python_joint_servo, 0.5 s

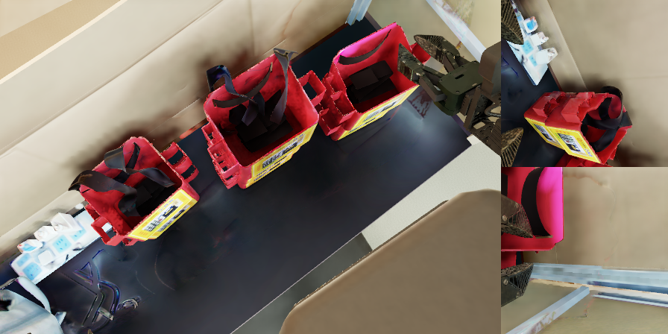R joints 47 -18 -21 -127 -28 15 4, 346 -396 251, 90 -3 -43, -4 -100 0, 33. L joints 70 26 39 -126 27 3 -36, 226 382 260, 73 -38 -57, -46 -89 -1, 95. Camera 179 50 992, 15 -9 -98, -51 -86 0
right.servo_j([0.826, -0.317, -0.372, -2.209, -0.486, 0.254, 0.061])
right.gripper.move(0.033)
left.servo_j([1.218, 0.450, 0.683, -2.192, 0.479, 0.057, -0.629])
left.gripper.move(0.095)

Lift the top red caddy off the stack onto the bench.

right.servo_j([0.792, -0.361, -0.333, -2.156, -0.503, 0.226, 0.030])
right.gripper.move(0.000)
